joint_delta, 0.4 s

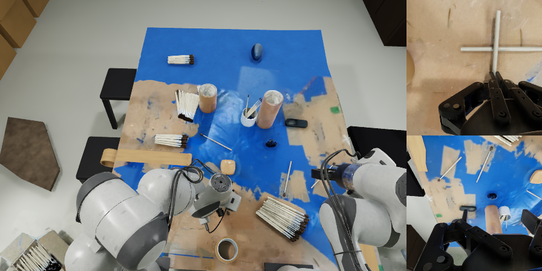R joints -4 -62 -6 -161 -4 126 -9, 346 -350 381, 45 -1 -89, -2 100 -2, 88. L joints -17 13 -24 -152 16 162 12, 299 11 21, 0 1 -100, 93 36 0, 6. Camera 43 51 1140, 49 3 -87, 5 -100 0

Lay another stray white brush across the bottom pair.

L500500500500501500499519
